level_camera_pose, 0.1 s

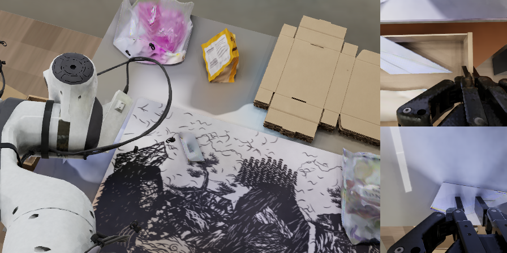R -279 944 446, -24 97 9, -33 1 -94, 22. L -420 991 390, 52 84 -17, -32 0 -95, 5. Camera 960, 0 90 44, 100 0 0
R430736361476597509467501406022 L395748348552584483468500405005

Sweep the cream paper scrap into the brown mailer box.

R417737367475596509467501406022 L395748348552584483468500405000
